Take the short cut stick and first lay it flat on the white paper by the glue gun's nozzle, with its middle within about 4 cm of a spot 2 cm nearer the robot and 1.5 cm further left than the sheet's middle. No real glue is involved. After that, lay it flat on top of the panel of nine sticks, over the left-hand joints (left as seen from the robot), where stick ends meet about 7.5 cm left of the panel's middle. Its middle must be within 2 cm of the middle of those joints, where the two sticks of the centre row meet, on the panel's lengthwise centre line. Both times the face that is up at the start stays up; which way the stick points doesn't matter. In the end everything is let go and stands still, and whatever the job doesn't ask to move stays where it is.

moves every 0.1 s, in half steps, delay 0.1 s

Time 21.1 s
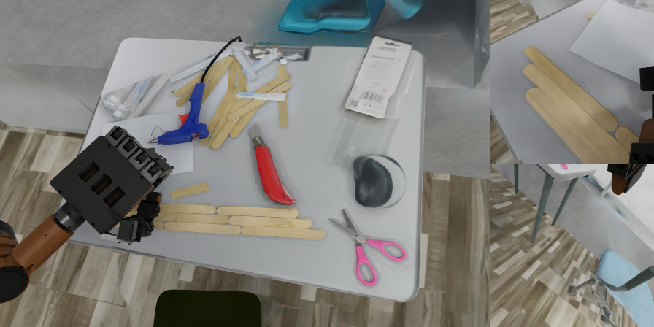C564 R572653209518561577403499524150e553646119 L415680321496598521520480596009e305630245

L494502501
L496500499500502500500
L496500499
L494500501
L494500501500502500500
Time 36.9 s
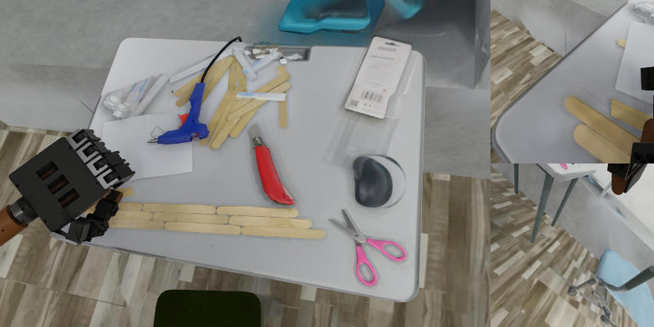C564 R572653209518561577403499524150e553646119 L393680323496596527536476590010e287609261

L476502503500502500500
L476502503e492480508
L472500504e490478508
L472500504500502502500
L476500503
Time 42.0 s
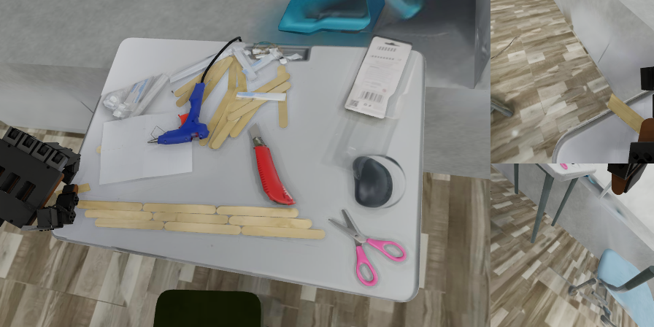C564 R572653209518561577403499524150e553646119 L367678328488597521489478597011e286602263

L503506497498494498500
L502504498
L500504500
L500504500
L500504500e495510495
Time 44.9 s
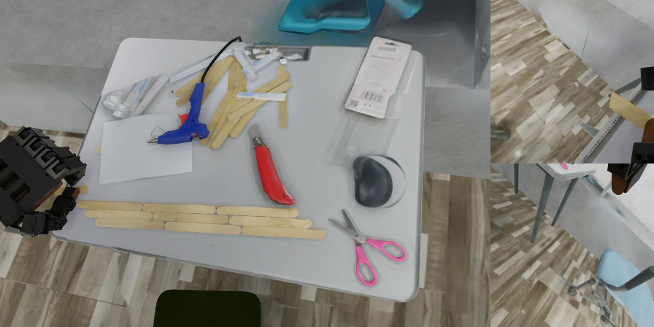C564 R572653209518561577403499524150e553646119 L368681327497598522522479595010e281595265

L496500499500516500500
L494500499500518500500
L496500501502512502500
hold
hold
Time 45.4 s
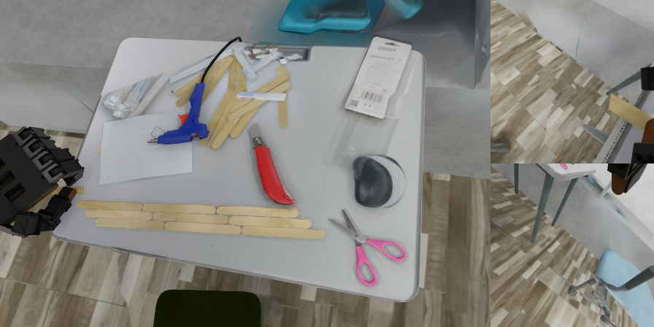C564 R572653209518561577403499524150e553646119 L367681327499597523533478592011e282592266

hold
hold
L500498500
L500496500
L500488500
L500480500
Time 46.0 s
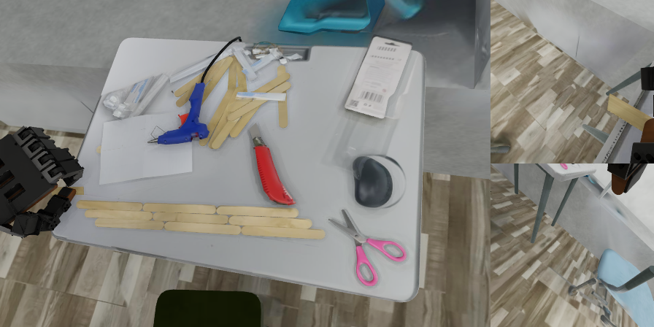C564 R572653209518561577403499524150e553646119 L366680327499597523533478592011e282592267

L492482500497494497513
L485488499496490493513
L485494497494490493500
L487496497495492495500e476506491
L487498499497494495511e477508491
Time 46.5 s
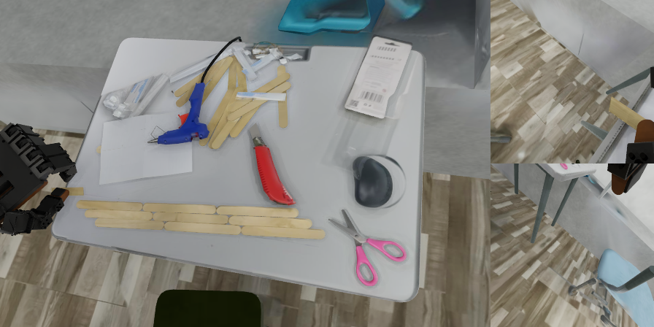C564 R572653209518561577403499524150e553646119 L364677326502598520527480594024e278590266

L485500499497494495511
L487500497497494497500
L489500498497494497500
L491500498497494495500
L491500498497496497500
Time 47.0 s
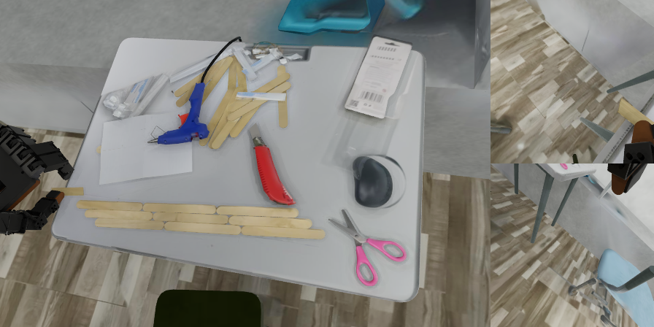C564 R572653209518561577403499524150e553646119 L361676326505598518521482596035e275591265

L494500499
L494500499498496498511
L494500499497496497511
L494500499
L494500499500496498500
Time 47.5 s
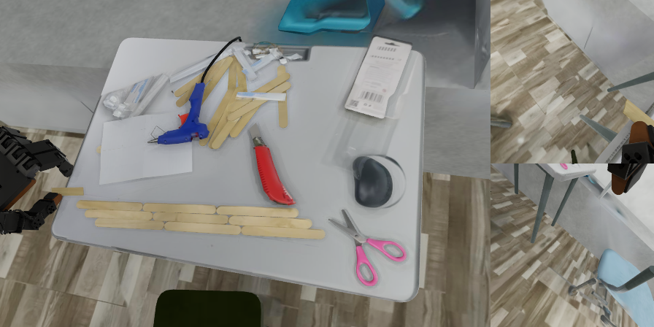C564 R572653209518561577403499524150e553646119 L359677325507599516517483597047e273592264

L496500499e489508494
L496502499498498498500
L494500499497498497500
L496500499
L494500499500496498500
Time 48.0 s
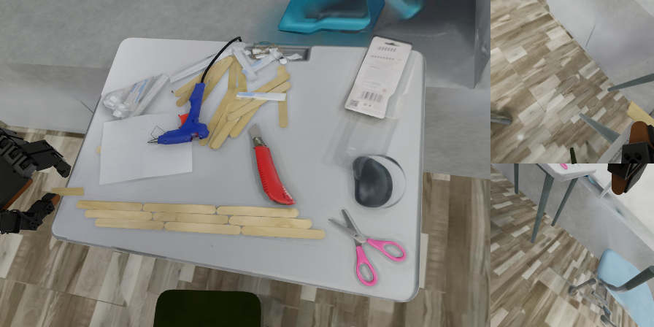C564 R572653209518561577403499524150e553646119 L358677325509599515515484598047e272593263

L494500499
L496502499498498498500
L496500499
L496500499498498498500
L496500501
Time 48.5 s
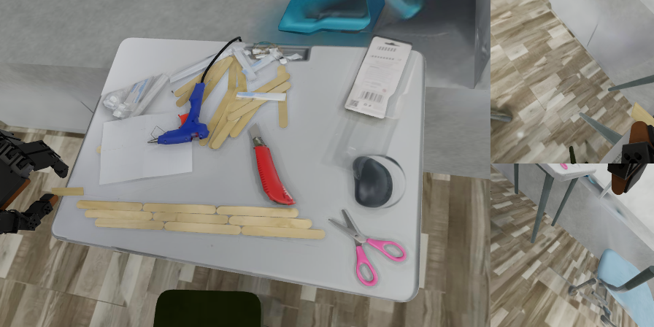C564 R572653209518561577403499524150e553646119 L357677325510599514512485598047e271593263

hold
Le493506495
Le493506495
hold
hold
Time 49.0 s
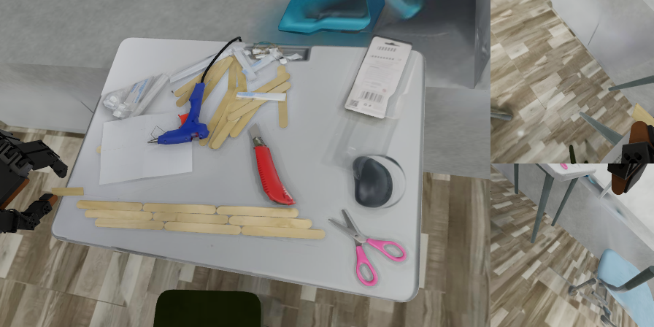C564 R572653209518561577403499524150e553646119 L356677325510599513512486598047e270594262

hold
hold
hold
hold
hold
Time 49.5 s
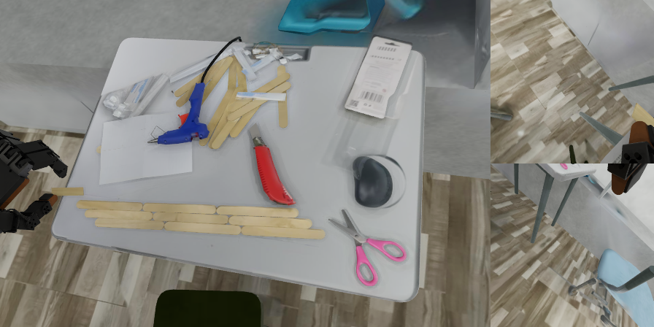C564 R572653209518561577403499524150e553646119 L356677325510599513512486598047e270594262

L500504498500498500494
L499508496500498500494
L501510496
L502508498
L500506498
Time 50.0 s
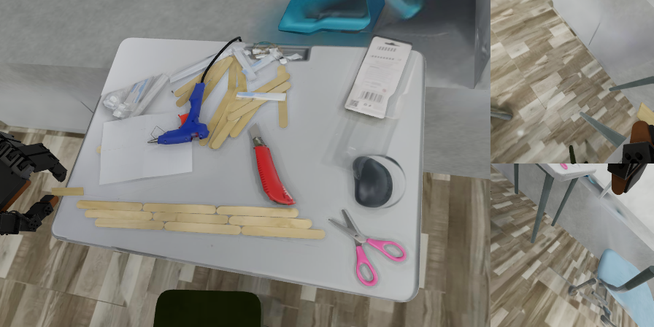C564 R572653209518561577403499524150e553646119 L356678325510599513511486598041e270595262

L500506500
L500506500
L500506500
L500506500
L500504500
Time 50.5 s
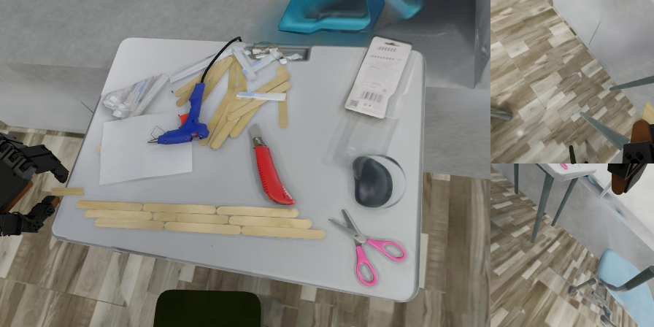C564 R572653209518561577403499524150e553646119 L356680324510599513511486598041e271596262

L500504500
L500506500e494512493
L502506500e494512493
L500506498
L500504498
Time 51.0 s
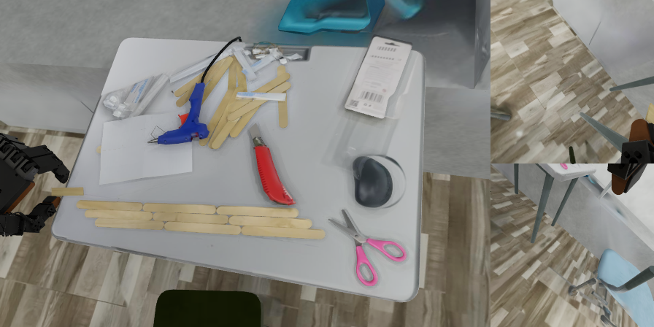C564 R572653209518561577403499524150e553646119 L356681325510599514511485598041e270598261

L502504500
L502506500
L502506498
L502504498
hold
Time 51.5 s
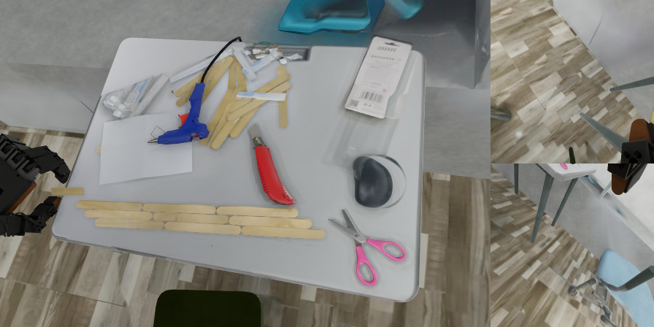C564 R572653209518561577403499524150e553646119 L356682325510599514511485598041e271599261

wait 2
L500500498500500498488
L500500498500500498488
L500500498500500500494
L500500500500500500494
hold
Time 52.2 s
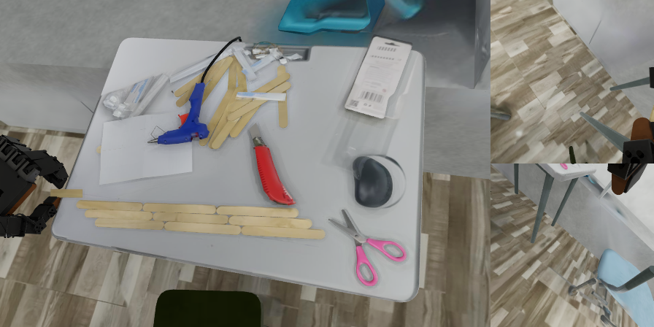C564 R572653209518561577403499524150e553646119 L356682324510599513511486598024e271599260

hold
hold
hold
L500500500500500500493
L500500500500500500493
hold
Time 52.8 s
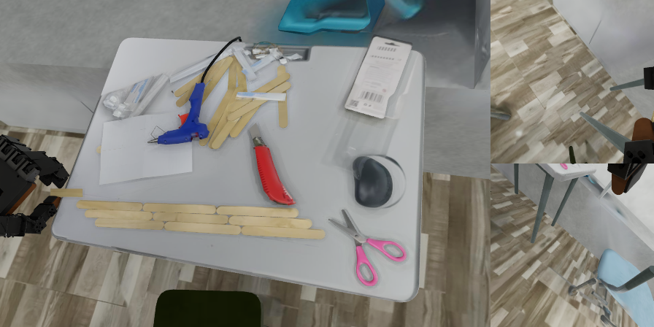C564 R572653209518561577403499524150e553646119 L356682324510599513511486598017e271599260

hold
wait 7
L500498500
L500496500
L500492500
L500488500
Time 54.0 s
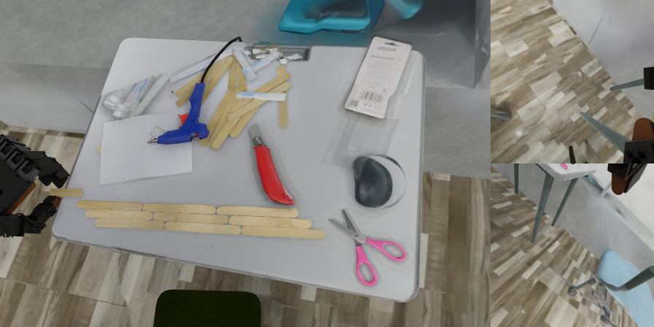C564 R572653209518561577403499524150e553646119 L356682324510599513511486598017e270599261

L498482500
L498478500
L506478501
L513478501
L512480499
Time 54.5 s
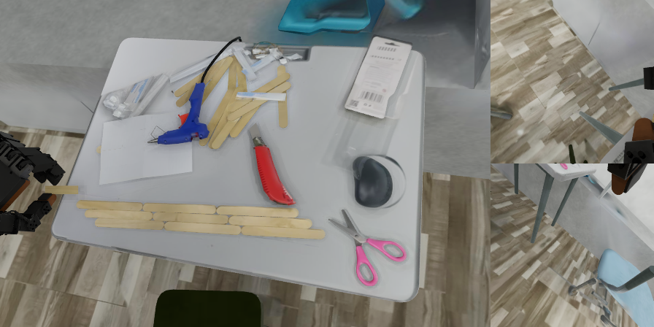C564 R572653209518561577403499524150e553646119 L357677324510599513511486598017e268595261

L504490501
Le493504495
Le493506495
hold
hold
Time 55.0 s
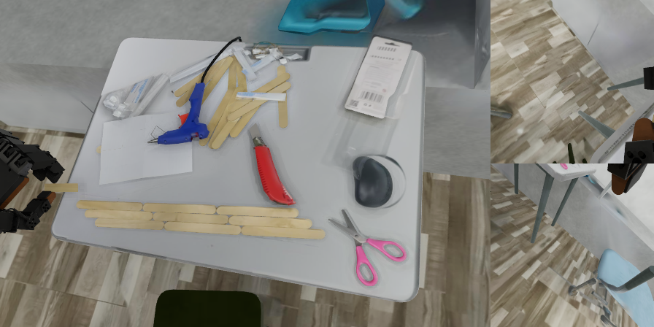C564 R572653209518561577403499524150e553646119 L358675325510599513511486598017e268595261

hold
hold
hold
L511500504
L523498509501500504500
L527496510
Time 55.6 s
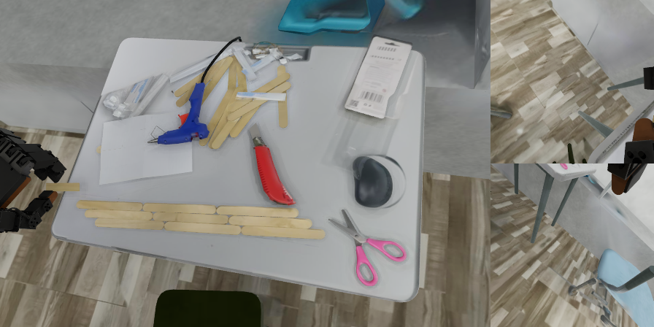C564 R572653209518561577403499524150e553646119 L359675325509599513511486598017e268595261

L527496510500500502500
L527498510499500504500
L527498510
L527496510500500502500
L527496510
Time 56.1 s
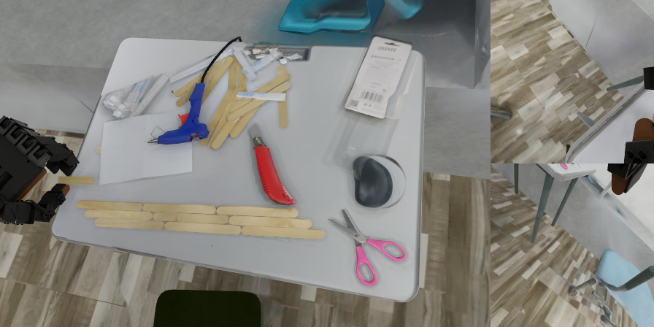C564 R572653209518561577403499524150e553646119 L366675328506599513511486598017e272596262

L527498510500500502500e510516498
L527498510501500504500e512516497
L525498511499500504500
L527498510
L527498510500498502500
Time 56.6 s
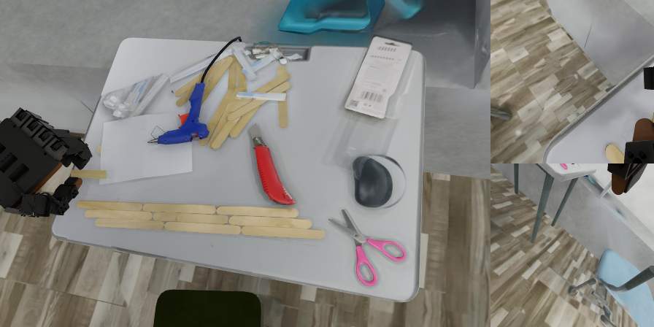C564 R572653209518561577403499524150e553646119 L373674331503599513512487598017e277599263

L527498510501498504500
L527498510
L527498510500500502500
L524500509
L524502509498500502500
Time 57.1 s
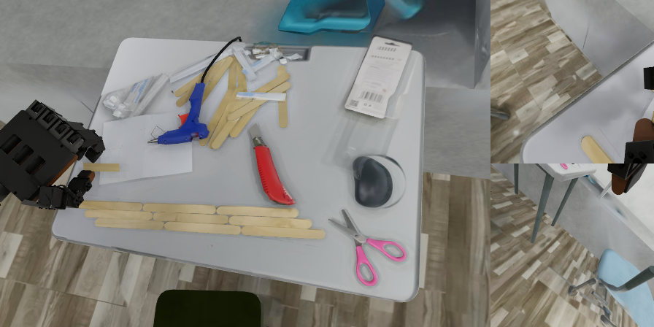C564 R572653209518561577403499524150e553646119 L380674334500599514511486598017e283601263

L520504508499500504500
L520502508e514514497
L518502506e511516495
L513502505500500502500
L513502505
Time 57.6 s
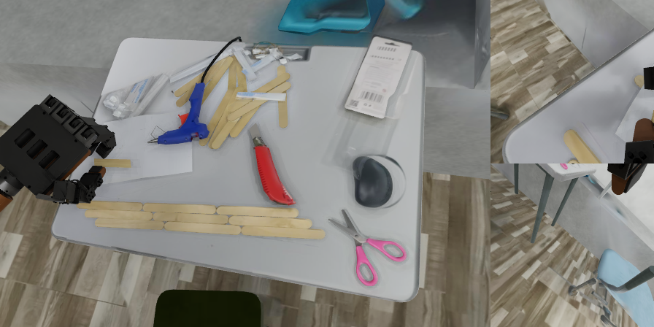C564 R572653209518561577403499524150e553646119 L385675336497599513512487598017e287603263

L513502505
L511502504500500502500
L509502504
L509500504
L509500504
